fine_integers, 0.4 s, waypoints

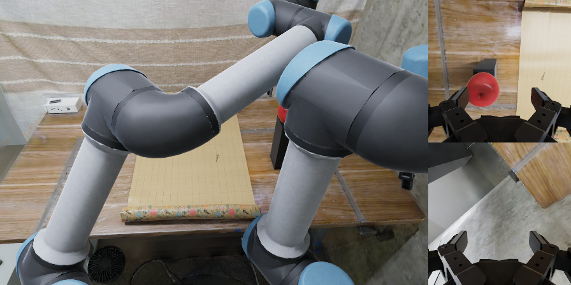R 226 -517 297, -21 -23 -95, 73 -68 1, 85. L 538 -282 343, 0 0 -100, 0 100 0, 85. Camera -203 -12 817, 74 -5 -67, -7 -100 0
22602,-51747,29736,27357,11819,-4315,8483,53811,-28153,34301,-19,-31407,56,8494

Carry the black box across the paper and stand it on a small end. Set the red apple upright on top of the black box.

22600,-51734,29740,27371,11796,-4318,8500,53451,-28086,34533,-30,-31417,75,8500
